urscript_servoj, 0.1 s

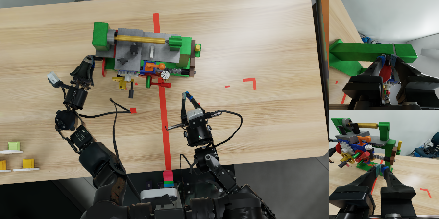R joints -12 22 -31 106 14 -22 -2, 319 -73 210, 96 20 -18, 20 -98 -1, 0. L joints -29 -1 -46 48 -69 -19 60, 452 196 201, 91 -41 -2, 2 0 100, 14. Camera 175 0 1470, 8 -1 -100, -9 -100 0
servoj([-0.2177, 0.3790, -0.5443, 1.8416, 0.2443, -0.3865, -0.0340]) # right
rq_move(255) # right
servoj([-0.5059, -0.0210, -0.7990, 0.8349, -1.2053, -0.3237, 1.0437]) # left
rq_move(216) # left

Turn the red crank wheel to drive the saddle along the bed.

servoj([-0.4763, -0.0070, -0.8052, 0.8916, -1.2272, -0.3067, 1.0775]) # left
rq_move(255) # left
